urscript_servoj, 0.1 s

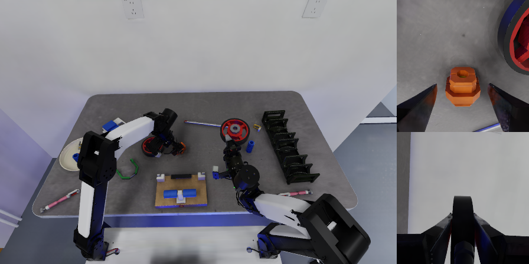R joints 35 69 14 65 22 -102, 325 -168 236, 97 19 13, -15 10 98, 24. L joints -29 124 100 -51 4 -161, 414 55 63, 18 -20 -96, 75 66 0, 65. Camera -126 -53 815, 64 -1 -76, -1 -100 0
servoj([0.6085, 1.2120, 0.2405, 1.1354, 0.3833, -1.7747]) # right
rq_move(186) # right
servoj([-0.5014, 2.1595, 1.7422, -0.8829, 0.0742, -2.8162]) # left
rq_move(68) # left

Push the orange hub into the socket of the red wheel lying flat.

servoj([0.6083, 1.2088, 0.2408, 1.1436, 0.3733, -1.7749]) # right
rq_move(255) # right
servoj([-0.5020, 2.1982, 1.7457, -0.8576, 0.0774, -2.8094]) # left
rq_move(69) # left
